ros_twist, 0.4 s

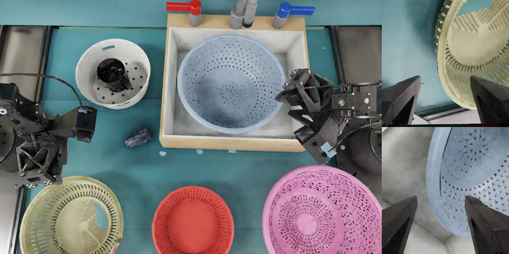R 78 -212 136, 28 42 -87, 51 70 50, 44. L -66 284 108, -44 -8 -90, -88 -16 44, 47. Camera -129 3 677, 28 0 -96, 0 -100 0

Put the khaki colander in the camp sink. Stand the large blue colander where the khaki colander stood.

right_twist: {linear: {x: 0.000, y: 0.003, z: -0.003}, angular: {x: 0.00, y: 0.00, z: 0.00}}
right_gripper: {position: 0.045}
left_twist: {linear: {x: 0.000, y: 0.000, z: 0.000}, angular: {x: 0.00, y: 0.00, z: 0.00}}
left_gripper: {position: 0.046}
